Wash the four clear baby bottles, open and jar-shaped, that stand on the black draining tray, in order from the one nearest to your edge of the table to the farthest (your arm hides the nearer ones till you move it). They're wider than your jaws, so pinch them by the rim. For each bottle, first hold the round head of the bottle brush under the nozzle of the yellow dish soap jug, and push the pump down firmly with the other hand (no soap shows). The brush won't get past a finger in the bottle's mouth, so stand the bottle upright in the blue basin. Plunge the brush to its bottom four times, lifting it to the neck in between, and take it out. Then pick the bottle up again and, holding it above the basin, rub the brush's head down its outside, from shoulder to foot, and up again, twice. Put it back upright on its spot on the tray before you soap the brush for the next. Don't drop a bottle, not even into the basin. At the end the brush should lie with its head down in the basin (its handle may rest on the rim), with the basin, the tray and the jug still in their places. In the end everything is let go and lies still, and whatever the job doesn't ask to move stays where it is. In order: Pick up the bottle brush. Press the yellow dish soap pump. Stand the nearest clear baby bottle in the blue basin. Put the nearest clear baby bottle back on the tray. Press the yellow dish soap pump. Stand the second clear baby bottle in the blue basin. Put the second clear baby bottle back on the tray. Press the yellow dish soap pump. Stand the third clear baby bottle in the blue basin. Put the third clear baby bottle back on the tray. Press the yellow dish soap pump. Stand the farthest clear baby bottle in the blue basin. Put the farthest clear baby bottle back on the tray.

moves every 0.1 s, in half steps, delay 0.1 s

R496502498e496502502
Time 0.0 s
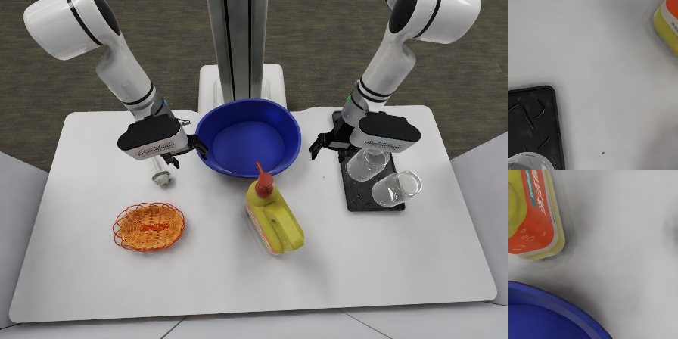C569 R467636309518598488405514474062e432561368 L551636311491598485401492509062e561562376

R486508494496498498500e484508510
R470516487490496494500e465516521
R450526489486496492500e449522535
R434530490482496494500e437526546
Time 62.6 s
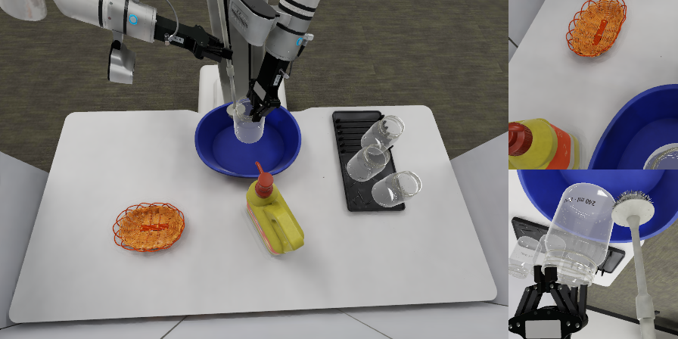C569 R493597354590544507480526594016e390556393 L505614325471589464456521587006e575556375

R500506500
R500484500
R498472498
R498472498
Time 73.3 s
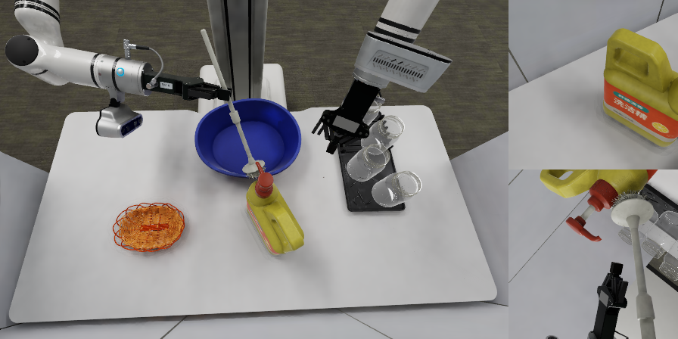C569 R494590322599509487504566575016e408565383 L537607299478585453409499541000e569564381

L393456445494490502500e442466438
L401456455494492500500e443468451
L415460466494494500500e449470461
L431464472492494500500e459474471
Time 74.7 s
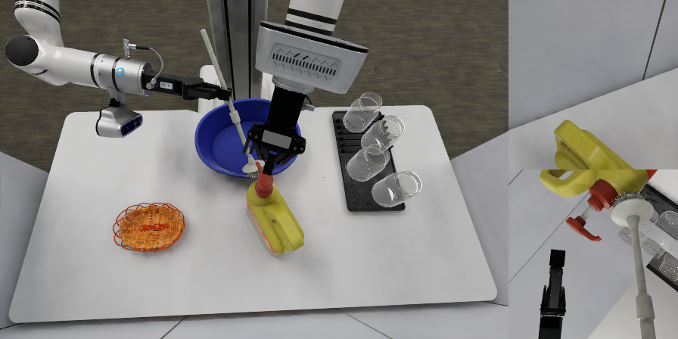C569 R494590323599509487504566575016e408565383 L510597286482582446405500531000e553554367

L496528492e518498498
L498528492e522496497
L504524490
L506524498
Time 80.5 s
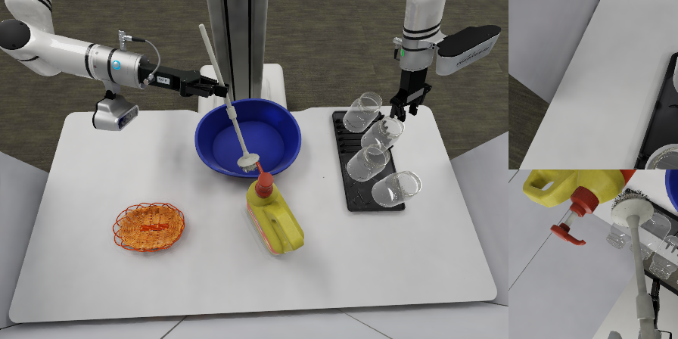C569 R493590325598515487502557582016e404564387 L603629337537589471413522455025e608533392

R490502506508502504490 L498526496
R492502506510502504490 L498526498
R492502506510502506490 L498522502
R492502506510502506490 L498520502
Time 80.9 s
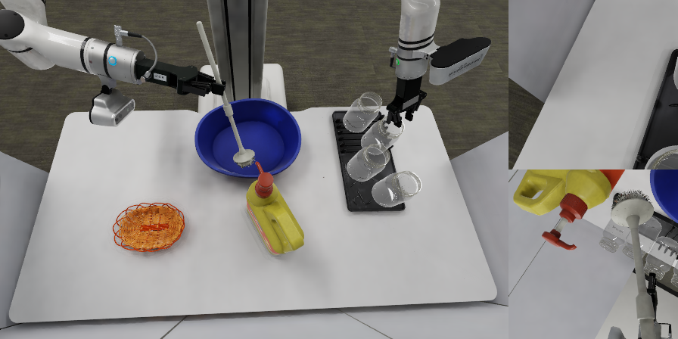C569 R491590326597519487502551586016e401563388 L603634336536589471413521455025e607536392

R490502504510504504490 L498512500500500500474
R490504504510504504490 L498506500500500500474
R490504506510502504490 L500502500500500500486
R490502504510502506490 L498500500500500502495
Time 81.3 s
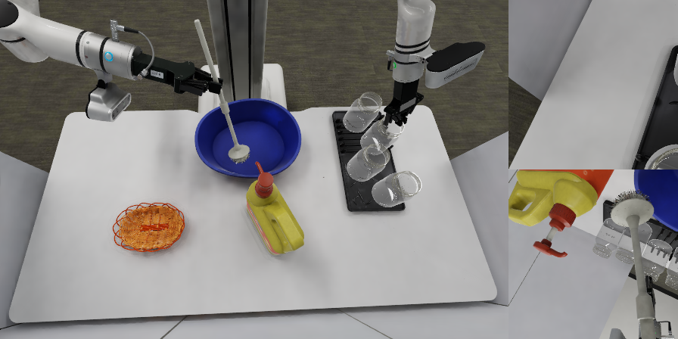C569 R489590327597522487502545589016e399562390 L603635336537589471413522455005e607537392

R490502504510502506490 L498500500500500502495
R490500504510502504490 L500502500500500500495
R490502504510502504490
R490502504510502504490
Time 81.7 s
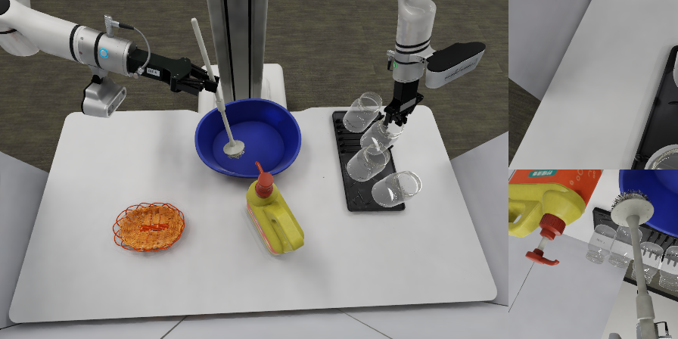C569 R488590328596526487502538592016e396560390 L603635336536589471413521456005e607537392

R490502502510502506490 L500488502
R490502502510502506490 L500478502
R490502502508502504490 L502468498
R492500502508502504490 L504466496
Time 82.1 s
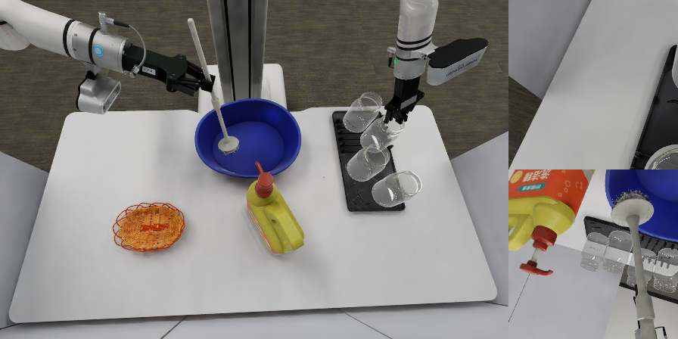C569 R486591329595530488502532595016e394558390 L602632337536589472413521456005e608535392

R492500502510502504490 L504468496
R490502502510502504490 L504468496
R492500502510502504490 L502468496
R492498502508500504490 L502466496
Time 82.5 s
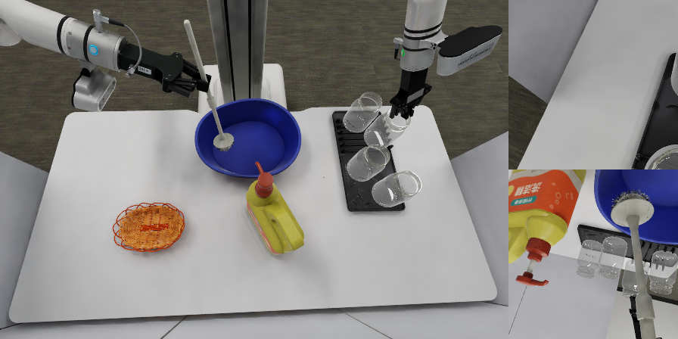C569 R484591330594534489503525597016e392556389 L602626337536589472413521455005e609531392

R492498502508500506490 L502468498
R492500502510502504490 L504468496
R492500502508502504490 L504468496
R492500502510502504490 L504466496
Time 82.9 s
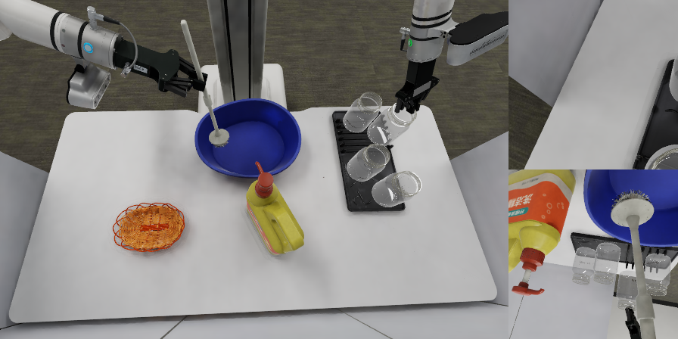C569 R482591330592537490503519598016e391554389 L602620337536589472413521455005e610527392

R492498502510502504490 L502466498
R492498502510500504490 L502468498
R492498504508500504490 L502468496
R492500502508502504490 L504468496
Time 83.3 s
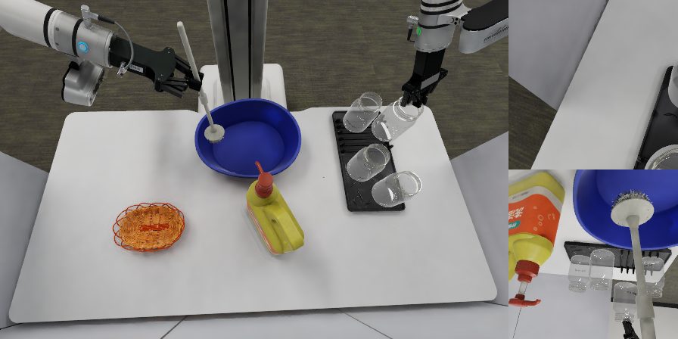C569 R480591330591540492503512599016e389552388 L602615337536589472413521455005e611523392

R492500504510502504490 L504466496
R492498502510502506490 L504466498
R494496502510500506490 L502468498
R492496502510500504490 L502470498
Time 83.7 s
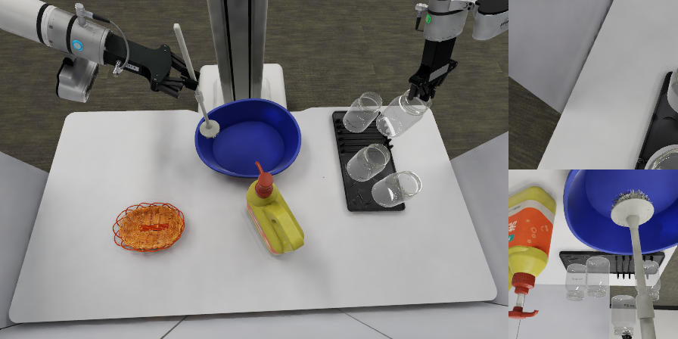C569 R478591331590544494504505600016e388549387 L602609337536589472413521455005e611519392

R496498502506502502490 L502480496
R494496502504502502490 L504480496
R490494504504500502490 L502478498
R490494504504500502490 L502478498
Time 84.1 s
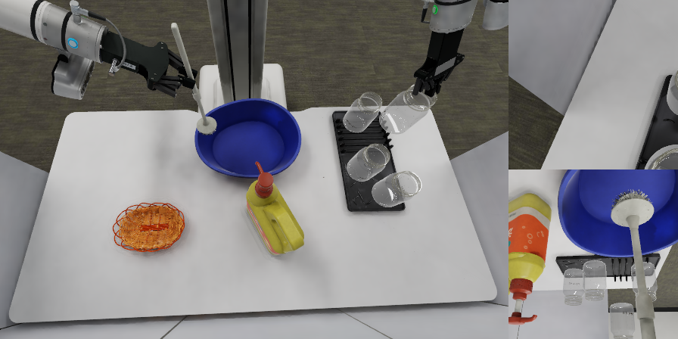C569 R477590332589546495505502600016e387548386 L602605337536589472413521455005e612515392

R488488504 L502474498
R486482508 L502470498
R484480510 L502466496
R484480510 L502468498
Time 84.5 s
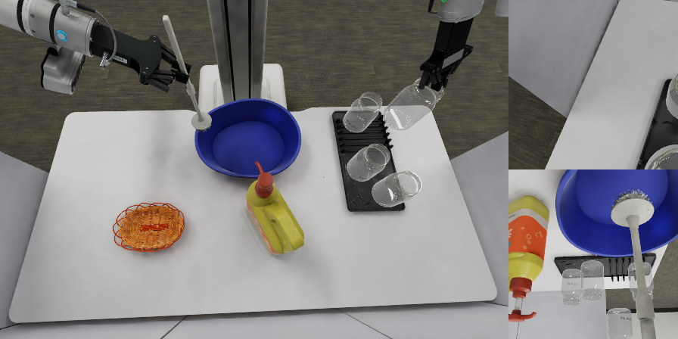C569 R474587333589546495505501600016e385545387 L602600337536589472413521455005e612512393

R484478508 L504468496
R484480508 L504468498
R490488506 L502478498
R496496504 L502490498
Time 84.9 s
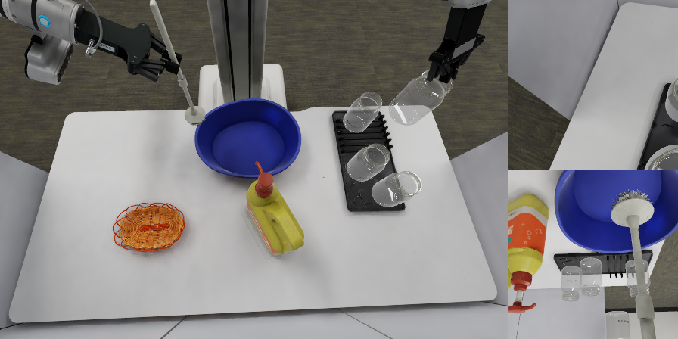C569 R471584334589546495505501600016e383543388 L603595337536589472413521455005e612508393

hold
L502496498
L500496498
hold
hold
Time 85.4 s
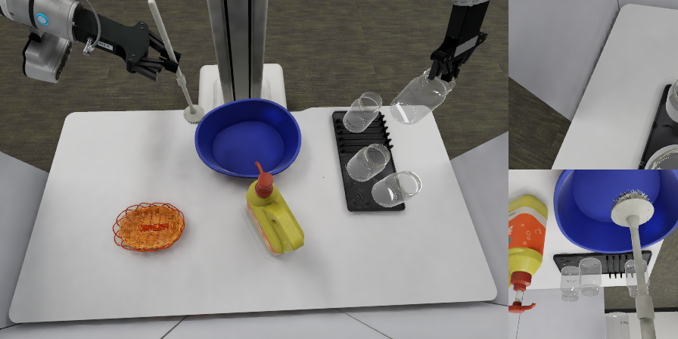C569 R471584334589546495505501600016e383543389 L603594336536589472413521456005e612508393

hold
hold
L486506490500506502495e498504496
L449524469500524506495e493516478
L393544443502546510495e481530455
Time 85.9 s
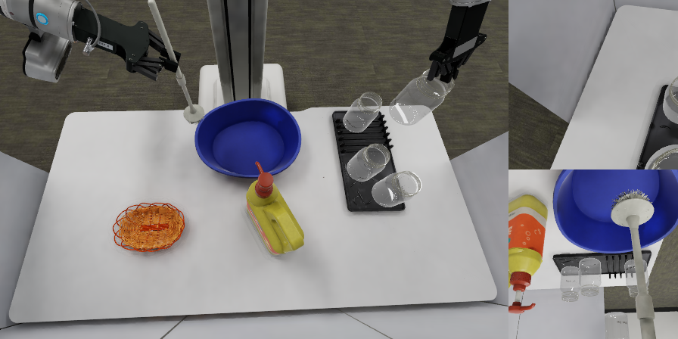C569 R471584334589546495505501600016e383543389 L599596334533589469410520462005e610510390

L338556426502568512495e466542429
L290560421502586514495e448546415
L258560436500596512495e430544406
L243554459496604506495e414540404
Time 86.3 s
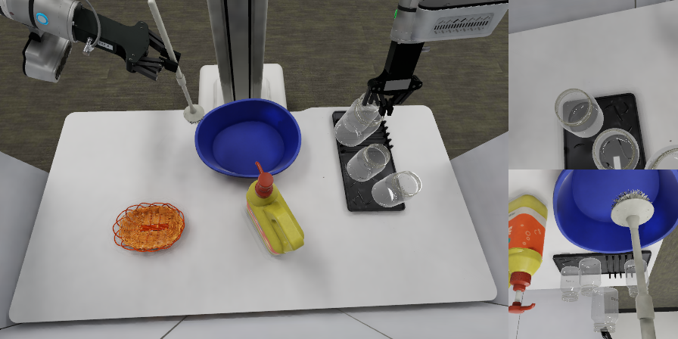C569 R471584334589546495505501600016e383543389 L561609320506591460403514519005e601517376

L246546489492608502495e402532411
L267540518490600500495e402522427
L307532535490588498495e407516444
L355524540492570498495e425510460
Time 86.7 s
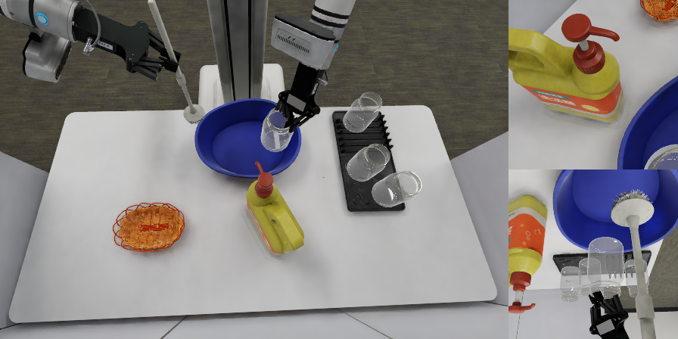C569 R471584334589546495505501600016e383543389 L515618322477589461441519578005e585522362

L415514528496540500495e453504479
L466506511498516500495e480502491
L492502502
hold
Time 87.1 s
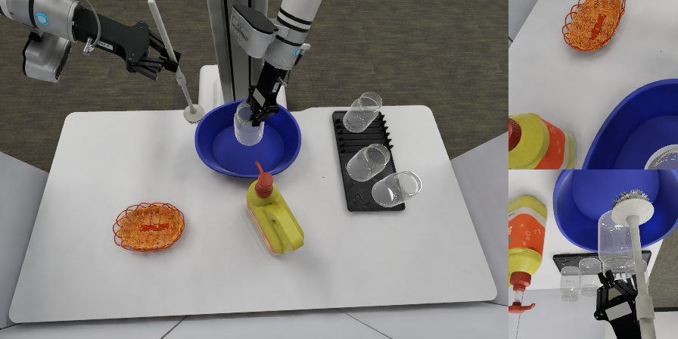C569 R471584334589546495505501600016e383543389 L505619325471589464455521587005e577523358

hold
hold
L500514502
L500524500
L500530504
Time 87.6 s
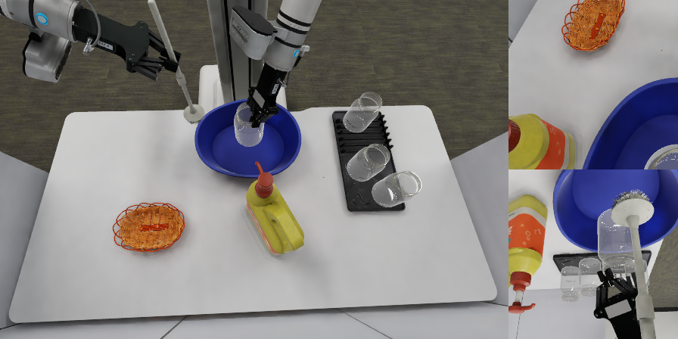C569 R471584334589546495505501600016e383543389 L505622325471589464456521587005e577525358

L498530504e504542512
L498532504e506546514
L502532504
L500530502
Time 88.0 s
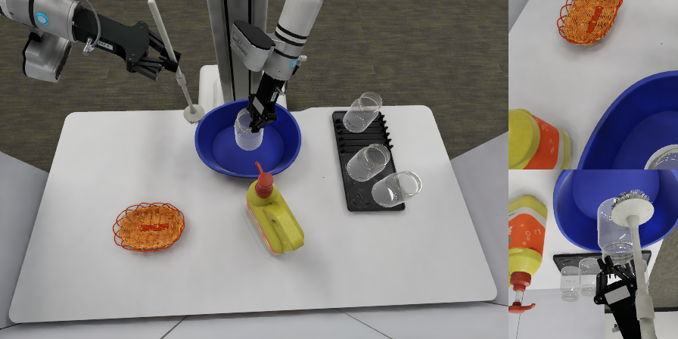C569 R471584334589546495505501600016e383543389 L505627325471589464455521587005e577531360

L498530502
L498530504e502538516
L498530504e502540518
L500520506
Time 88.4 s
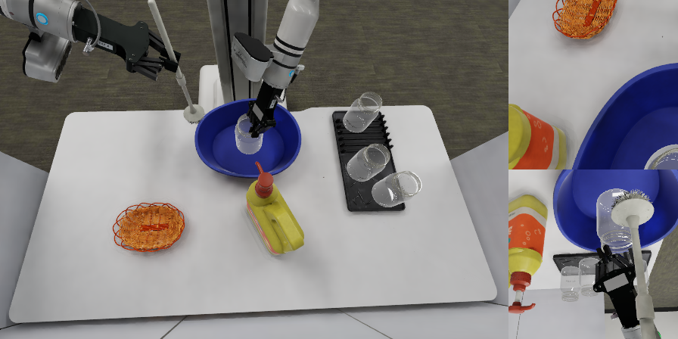C569 R471584334589546495505501600016e383543389 L505633325471589464456521587005e577537362

L500516504
L498520500
L500520502
L498516504
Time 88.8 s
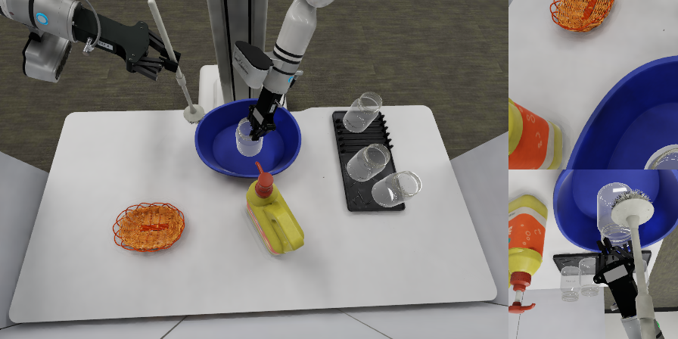C569 R471584334589546495505501600016e383543389 L505637325471589464455521587005e577540363

L498514502e502524514
L500510502e504520512
L502506504
L502504504502500500522
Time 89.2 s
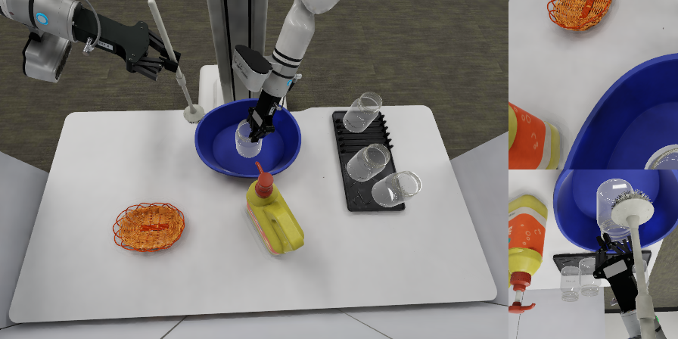C569 R471584334589546495505501600016e383543389 L505638325471588463456521587005e577543365

L502504504502500500522
L502502502500500500517
hold
hold
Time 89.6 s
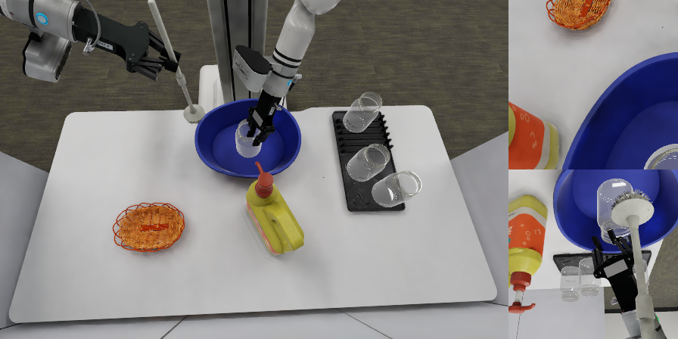C569 R471584334589546495505501600016e383543389 L505638325471588464456521587026e577542365

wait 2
L500490502
L500478500
L498472496
L500472496
